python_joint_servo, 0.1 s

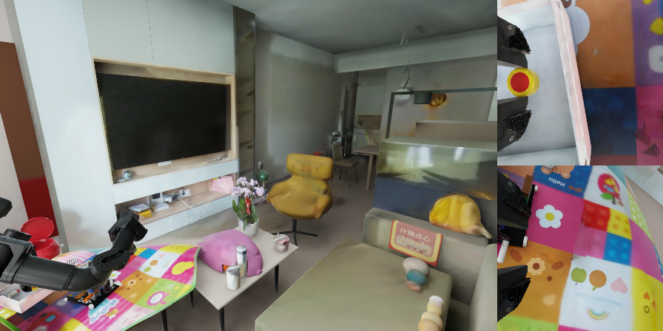R joints -55 -42 41 -91 -127 67 -56, 515 -129 239, 35 38 -86, 27 -92 -29, 46. L joints -54 76 -93 -137 -2 61 -49, 258 305 51, -1 1 -100, -100 3 1, 35. Camera -243 -1218 1021, 89 39 -24, 41 -91 0
right.servo_j([-0.962, -0.733, 0.712, -1.587, -2.216, 1.170, -0.979])
right.gripper.move(0.046)
left.servo_j([-0.948, 1.321, -1.627, -2.384, -0.034, 1.059, -0.848])
left.gripper.move(0.035)

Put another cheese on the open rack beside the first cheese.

left.servo_j([-0.999, 1.370, -1.609, -2.466, -0.049, 1.090, -0.922])
left.gripper.move(0.000)
